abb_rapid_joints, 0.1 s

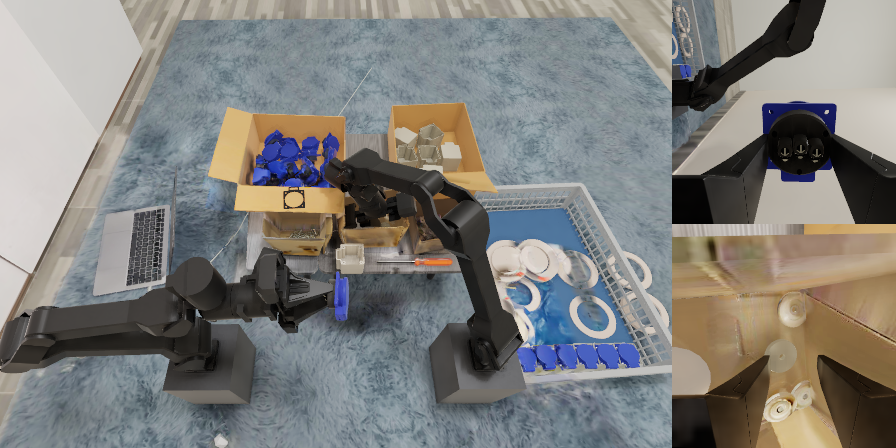R joints 41 127 99 -74 23 44, 327 -114 30, 11 -41 -90, -3 -91 41, 33. L joints -80 29 23 12 8 -91, 23 30 285, 4 -100 8, 0 8 100, 38. Camera -197 15 822, 55 0 -84, 0 -100 0
T_ROB_R: MoveAbsJ [40.8,127.2,98.9,-73.6,22.6,43.7], vmax, fine, tool0;
T_ROB_R: g_MoveTo 32.6;
T_ROB_L: MoveAbsJ [-80.4,29.5,22.7,11.6,7.7,-90.8], vmax, fine, tool0;
T_ROB_L: g_MoveTo 38.3;

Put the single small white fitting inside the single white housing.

T_ROB_R: MoveAbsJ [40.9,127.4,98.9,-73.4,22.4,43.8], vmax, fine, tool0;
T_ROB_R: g_MoveTo 34.7;
T_ROB_L: g_MoveTo 30.7;
